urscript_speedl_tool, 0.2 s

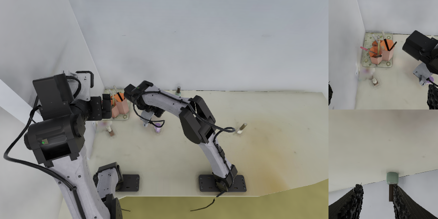R 10 766 480, 43 81 40, -73 5 68, 33. L -208 468 315, -4 65 76, 100 1 4, 94. Camera 856, 2 85 52, 100 -3 0

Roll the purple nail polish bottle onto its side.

speedl(in_tool([0.113, -0.051, -0.071, -0.01, 0.14, -0.04]), a=5) # right
rq_move(161) # right
speedl(in_tool([-0.002, 0.003, -0.002, 0.00, -0.02, -0.02]), a=5) # left
rq_move(0) # left
